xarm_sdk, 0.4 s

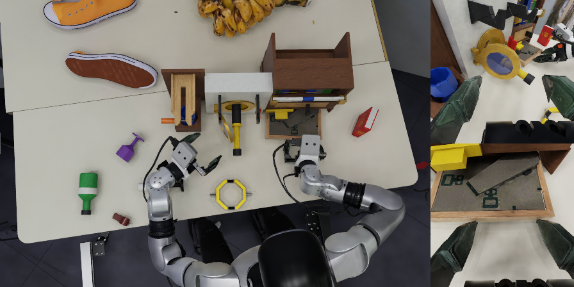R 301 -179 20, 73 -19 -66, -25 -97 0, 80. L 330 94 119, 45 -85 -28, -86 -50 12, 82. Camera 140 118 1106, 19 -4 -98, -21 -98 0
right.set_servo_cartesian([300.9, -179.4, 20.1, 179.8, -48.9, -14.3])
right.set_gripper_position(835)
left.set_servo_cartesian([330.3, 93.9, 118.9, 156.1, -72.4, -37.0])
left.set_gripper_position(850)

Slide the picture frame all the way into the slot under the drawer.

right.set_servo_cartesian([314.3, -186.7, 19.4, 179.5, -52.1, -12.3])
right.set_gripper_position(841)
